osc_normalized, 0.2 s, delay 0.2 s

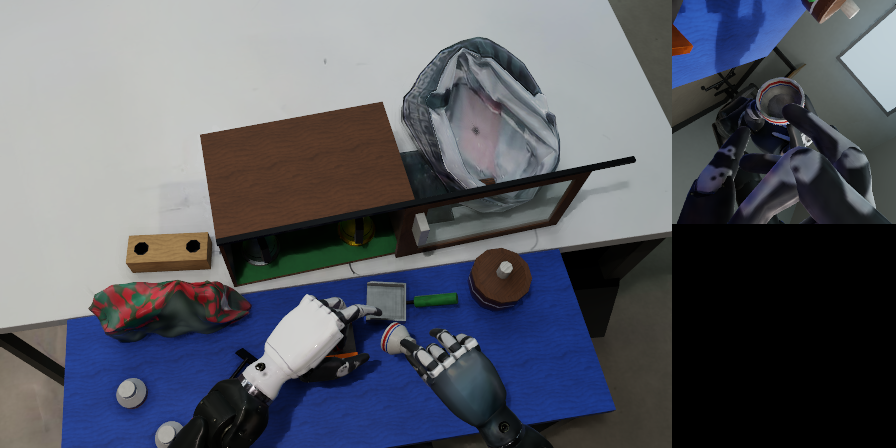R 373 -85 122, 36 88 -31, 23 24 94, 21, tips -74 89 151, -80 134 160, -83 101 130, -110 121 131, -97 103 84. L 392 -36 133, -23 -94 -24, 66 -33 68, 58, tips 66 86 156, 70 161 161, 74 111 130, 101 133 132, 88 112 84. Camera 140 38 957, 46 -5 -89, -11 -99 0

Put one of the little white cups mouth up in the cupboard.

[0.009, 0.025, 0.023, 0.071, -0.066, -0.009, 0.88, 0.000, 0.000, 0.000, 0.000, 0.000, 0.000, 0.000, 0.000, 0.000, 0.000, 0.000, 0.000, 0.000, 0.000, 0.000, 0.000, 0.000, 0.000, 0.000, 0.000, 0.000, -0.48, 0.000, 0.000, 0.000, 0.000, 0.000, 0.000, 0.000, 0.000, 0.000, 0.000, 0.000, 0.000, 0.000, 0.000, 0.000]
